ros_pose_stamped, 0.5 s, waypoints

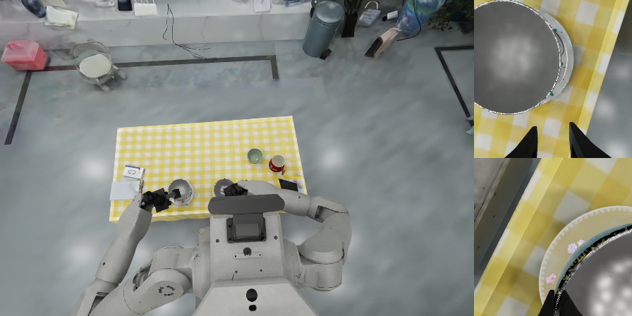R 308 48 57, -5 25 -97, 88 48 8, 4. L 299 358 135, 16 -23 -96, -95 -28 -9, 24. Camera 55 29 1361, 35 -2 -94, -5 -100 1
right_pose: {position: {x: 0.3082, y: 0.0475, z: 0.0569}, orientation: {x: -0.503, y: -0.855, z: -0.097, w: 0.087}}
right_gripper: {position: 0.0040}
left_pose: {position: {x: 0.2994, y: 0.3578, z: 0.1347}, orientation: {x: 0.790, y: -0.597, z: 0.133, w: 0.045}}
left_gripper: {position: 0.0239}

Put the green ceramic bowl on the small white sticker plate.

right_pose: {position: {x: 0.3135, y: 0.0479, z: 0.0572}, orientation: {x: -0.502, y: -0.854, z: -0.101, w: 0.088}}
right_gripper: {position: 0.0251}
left_pose: {position: {x: 0.2995, y: 0.3578, z: 0.1346}, orientation: {x: 0.790, y: -0.597, z: 0.133, w: 0.045}}
left_gripper: {position: 0.0249}
